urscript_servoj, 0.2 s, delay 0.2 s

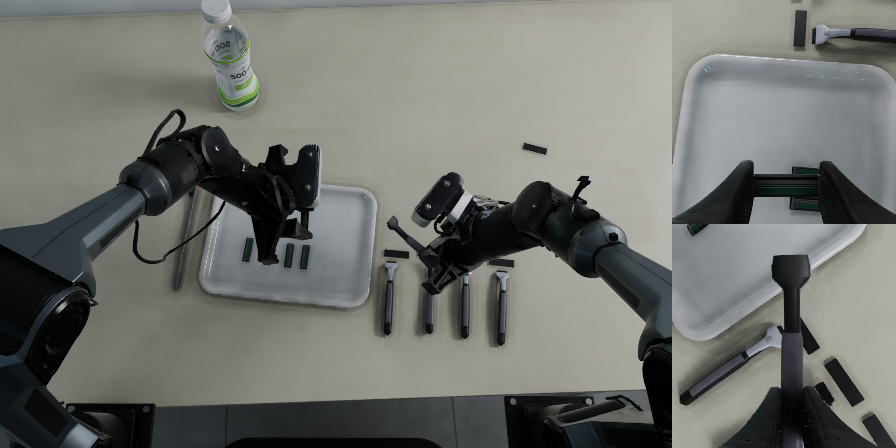R joints 14 91 -40 40 40 -65, 244 -149 76, 9 44 -89, 76 -61 -22, 12. L joints -27 109 -67 -39 49 91, 293 33 95, -3 -50 -87, -100 7 0, 38. Camera -6 -13 863, 36 0 -93, -2 -100 -1
servoj([0.2367, 1.5924, -0.6912, 0.6944, 0.7007, -1.1274]) # right
rq_move(223) # right
servoj([-0.4669, 1.9024, -1.1712, -0.6835, 0.8512, 1.5909]) # left
rq_move(159) # left

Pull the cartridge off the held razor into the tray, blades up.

servoj([-0.1149, 1.2912, -0.3543, 0.4531, 0.6162, -0.6356]) # right
rq_move(255) # right
servoj([-0.7284, 2.0566, -1.2409, -0.3571, 0.7442, 1.2118]) # left
rq_move(255) # left
